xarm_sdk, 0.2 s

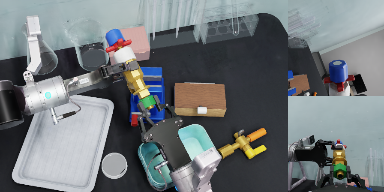R 470 -10 209, 86 33 38, 38 -92 -7, 26. L 544 21 239, 24 -97 -5, -35 -14 93, 35. Camera 98 59 852, 52 -8 -85, -15 -99 0
right.set_servo_cartesian([469.6, -9.8, 208.8, -9.7, -67.3, -148.6])
right.set_gripper_position(324)
left.set_servo_cartesian([544.3, 21.5, 239.2, 93.2, -21.6, 12.6])
left.set_gripper_position(429)

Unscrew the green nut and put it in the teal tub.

right.set_servo_cartesian([469.7, -10.8, 207.1, 42.0, -59.7, -205.3])
right.set_gripper_position(158)
left.set_servo_cartesian([544.1, 21.2, 239.3, 93.1, -21.6, 12.6])
left.set_gripper_position(262)
